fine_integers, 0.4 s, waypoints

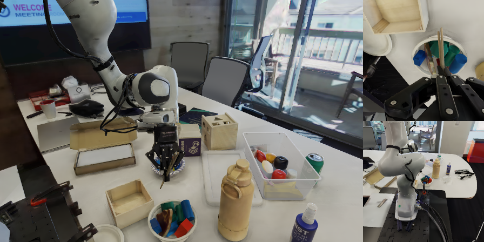R 466 -58 161, -29 -34 -90, 92 -35 -17, 5. Camera 155 -510 635, 58 68 -45, 76 -65 -2
46628,-5841,16146,24037,17295,-6786,499

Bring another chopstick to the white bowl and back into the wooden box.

46987,-5783,11506,24164,17210,-6533,0
